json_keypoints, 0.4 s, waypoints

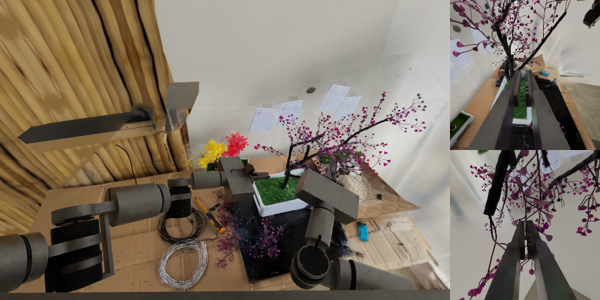R 468 -316 417, 89 -46 0, 44 86 26, 3. L 503 -135 321, 26 -93 -27, -96 -27 1, 6. Base. Camera 77 -3 911, 68 0 -73, 0 -100 -1
{"right": {"points": [361.7, -261.6, 416.0, 463.5, -326.2, 413.6, 473.4, -306.8, 419.4]}, "left": {"points": [471.8, -23.4, 352.9, 490.3, -138.4, 321.1, 515.3, -131.4, 320.9]}, "base": [0.0, 0.0, 0.000]}

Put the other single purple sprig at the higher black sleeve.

{"right": {"points": [361.8, -261.6, 413.1, 464.1, -325.0, 411.2, 472.9, -307.8, 416.4]}, "left": {"points": [471.8, -23.5, 353.0, 490.2, -138.5, 321.2, 515.2, -131.5, 320.9]}}
